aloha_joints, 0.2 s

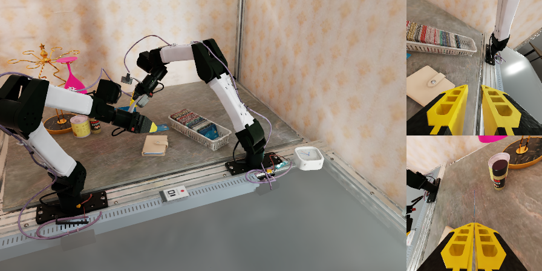R joints 30 131 115 -60 -49 -43, 363 48 126, -23 73 -64, 93 -2 -37, 1. L joints -38 68 33 -7 47 5, 140 18 138, -10 -88 -46, -90 -12 42, 21. Camera -795 183 694, 79 -29 -53, -35 -94 0
[-0.663, 1.181, 0.577, -0.126, 0.816, 0.080, 0.23, 0.516, 2.286, 2.014, -1.046, -0.851, -0.744, 0.01]

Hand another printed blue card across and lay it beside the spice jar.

[-0.672, 1.201, 0.565, -0.079, 0.783, 0.053, 0.24, 0.547, 2.494, 2.293, -1.205, -0.927, -0.668, 0.00]
